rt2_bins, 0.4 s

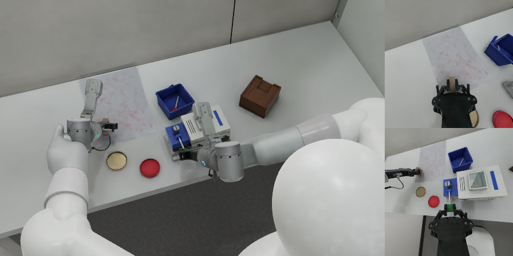R 471 93 103, 62 24 -75, 8 -97 -24, 19. L 667 312 50, 60 -22 -77, -33 -94 0, 18. Camera -76 235 1119, 51 -15 -84, -28 -96 0

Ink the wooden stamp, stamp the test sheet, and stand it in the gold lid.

0 136 129 128 128 128 128 255 128 128 128 128 128 128 255
